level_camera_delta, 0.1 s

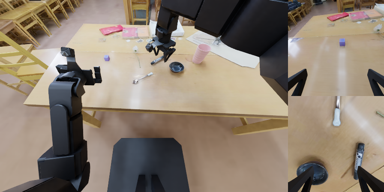R 95 339 448, 1 100 -1, -61 1 79, 71. L -260 294 315, -10 33 94, 99 15 6, 99. Base. Camera 437, -1 87 50, 100 1 0

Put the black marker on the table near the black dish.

R500500500500500500499 L500500500500500500500 B510503500
